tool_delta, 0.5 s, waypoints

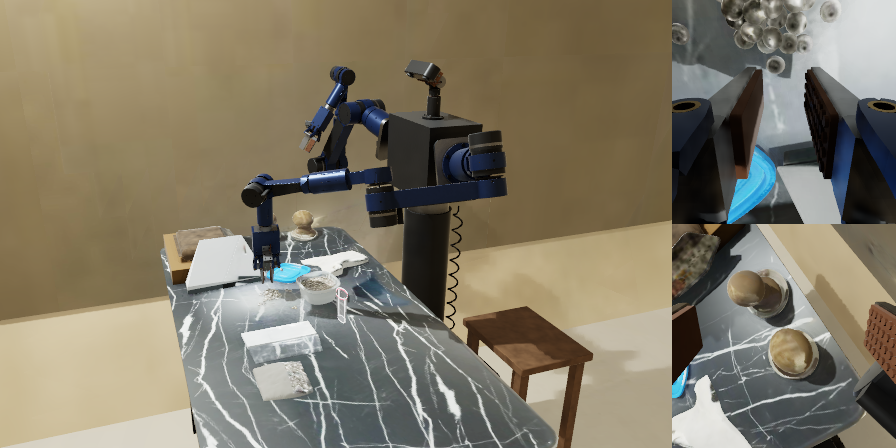R -125 522 2276, -52 83 -20, 21 35 91, 74. L -218 801 1700, -3 99 16, -98 1 -21, 20. Camera 847, 0 34 94, 100 0 0

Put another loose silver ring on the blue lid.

R500500500 L499496527498499501501
